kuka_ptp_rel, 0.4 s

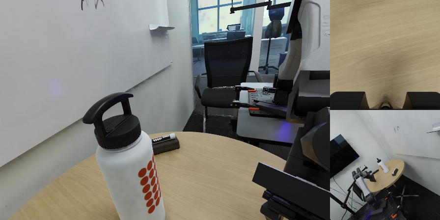R joints 23 133 92 -11 11 14, 504 191 15, 63 6 -77, 10 -99 0, 14. Camera 710 212 354, -50 -75 -42, -79 60 -12

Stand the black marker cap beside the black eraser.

PTP_REL {A1 -9.94, A2 -6.33, A3 -5.98, A4 -0.52, A5 0.95, A6 1.00}
GRIP(0.0)
